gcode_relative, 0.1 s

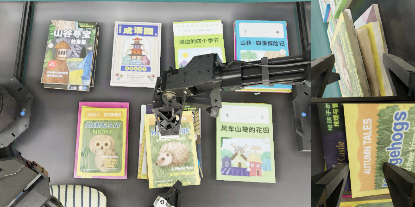R -17 -11 65, -13 3 -99, -99 -8 13, 40. L -202 -37 54, 76 -54 -37, -31 21 -93, 57. Camera -169 0 809, 25 2 -97, 2 -100 -2

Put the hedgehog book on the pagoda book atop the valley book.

T1 G91 G1 X-2.9 Y0.2 Z0.2 A0.0 B0.0 C0.0 S39.7
T2 G91 G1 X0.0 Y0.0 Z0.0 A0.0 B0.0 C0.0 S55.5
